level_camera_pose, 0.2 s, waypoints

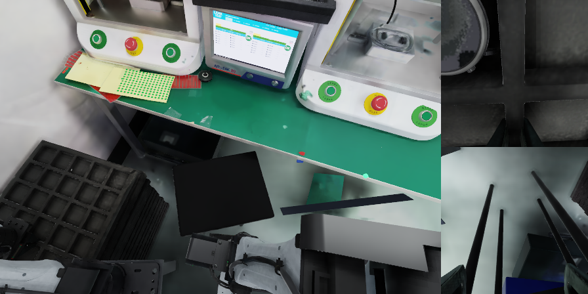R 31 650 15, -4 99 15, -100 -5 7, 72. L -526 683 28, 2 100 0, 32 -1 95, 11. Camera 561, 0 90 43, 100 0 0
R508662254496599515400495507072 L369671257502600500532499595011

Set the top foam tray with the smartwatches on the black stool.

R512653255502600509401501516073 L369671257502600500532499595000
